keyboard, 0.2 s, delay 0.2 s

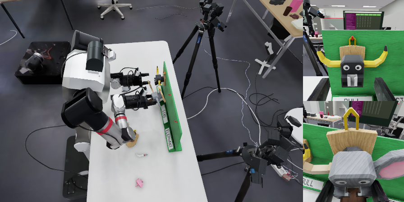R 3 1037 730, 93 24 28, 32 -11 -94, 56. L -29 1064 945, 99 -3 12, 12 -1 -99, 69. Camera 1285, 0 82 57, 100 0 0

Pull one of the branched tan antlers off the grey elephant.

R> a4 r8 s5 k2 q5 l7 x41
